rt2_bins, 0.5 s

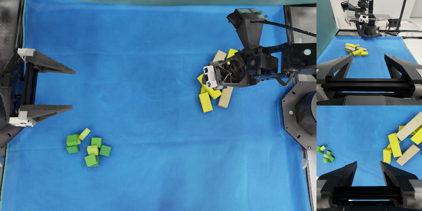R 58 -139 180, 13 44 -89, 29 -87 -40, 48. L 0 181 278, 0 -99 -10, -100 -1 1, 68. Camera -158 8 801, 23 -2 -97, 0 -100 2

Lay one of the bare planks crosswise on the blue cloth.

0 143 123 116 87 138 64 79 128 128 128 128 128 128 0
